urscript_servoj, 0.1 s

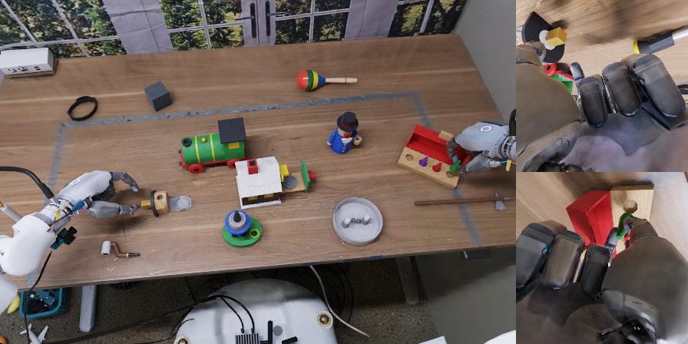R joints -75 -68 12 -74 -41 39 11, 448 -558 63, 1 -8 -100, -100 0 -1, 9, tips -40 -159 223, -38 -175 223, -17 -148 123, 4 -150 118, 19 -160 112. L joints 68 59 10 -97 12 -17 -8, 494 229 59, 1 -50 -86, 100 8 -3, 36, tips -71 137 224, -70 184 225, -34 144 125, -13 145 122, 3 153 113. Camera 44 12 879, 50 -9 -86, -17 -98 0
servoj([-1.3151, -1.1952, 0.2177, -1.2928, -0.7081, 0.6765, 0.1982]) # right
rq_move(231) # right
set_thumb([-0.040, -0.159, 0.223]) # right
set_index([-0.038, -0.175, 0.223]) # right
set_middle([-0.017, -0.148, 0.123]) # right
set_ring([0.004, -0.150, 0.118]) # right
set_little([0.019, -0.160, 0.112]) # right
servoj([1.1790, 1.0332, 0.1787, -1.6851, 0.2121, -0.2942, -0.1434]) # left
rq_move(156) # left
set_thumb([-0.071, 0.137, 0.224]) # left
set_index([-0.070, 0.184, 0.225]) # left
set_middle([-0.034, 0.144, 0.125]) # left
set_ring([-0.013, 0.145, 0.122]) # left
set_little([0.003, 0.153, 0.113]) # left

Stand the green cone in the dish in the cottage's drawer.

servoj([-1.4727, -1.1866, 0.4089, -1.5143, -0.6109, 0.5782, 0.3559]) # right
rq_move(255) # right
rq_move(152) # left
set_index([-0.070, 0.183, 0.225]) # left
